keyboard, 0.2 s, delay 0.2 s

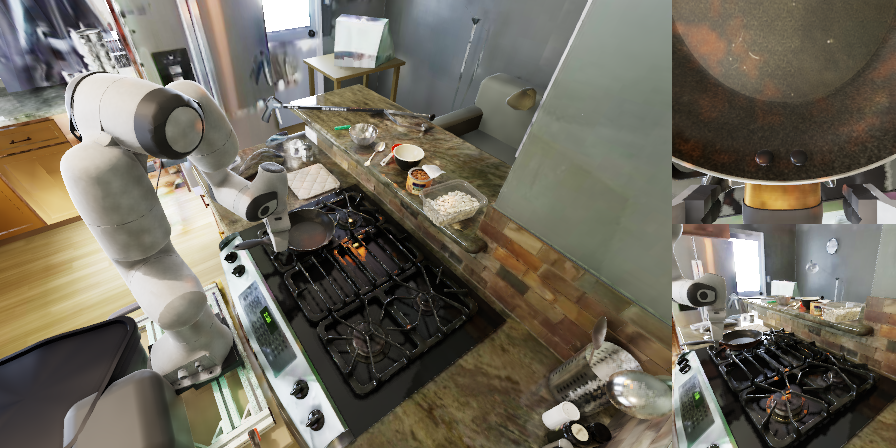R -212 779 708, -13 99 -5, 39 0 -92, 69. Camera 872, 0 71 71, 100 0 0

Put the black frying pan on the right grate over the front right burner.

> d1 x39
